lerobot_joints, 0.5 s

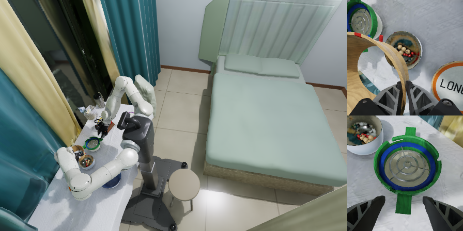R joints 34 -49 -68 -115 103 5 -7, 425 -121 112, 40 42 -81, 74 -67 2, 54. L joints -30 -36 36 -102 -11 -11 -57, 456 175 216, 19 -24 -95, -58 75 -31, 3. Camera -374 658 1519, 10 -62 -78, -99 -16 0
{"right_j1.pos": 33.9, "right_j2.pos": -49.2, "right_j3.pos": -67.6, "right_j4.pos": -114.9, "right_j5.pos": 103.2, "right_j6.pos": 5.2, "right_j7.pos": -6.8, "right_grip.pos": 65, "left_j1.pos": -30.5, "left_j2.pos": -35.7, "left_j3.pos": 36.3, "left_j4.pos": -102.1, "left_j5.pos": -10.9, "left_j6.pos": -11.1, "left_j7.pos": -56.9, "left_grip.pos": 4}

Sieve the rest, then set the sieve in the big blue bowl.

{"right_j1.pos": 34.6, "right_j2.pos": -43.7, "right_j3.pos": -70.9, "right_j4.pos": -119.2, "right_j5.pos": 99.3, "right_j6.pos": -0.3, "right_j7.pos": -10.0, "right_grip.pos": 65, "left_j1.pos": -30.5, "left_j2.pos": -35.7, "left_j3.pos": 36.3, "left_j4.pos": -102.1, "left_j5.pos": -10.9, "left_j6.pos": -11.1, "left_j7.pos": -56.9, "left_grip.pos": 0}
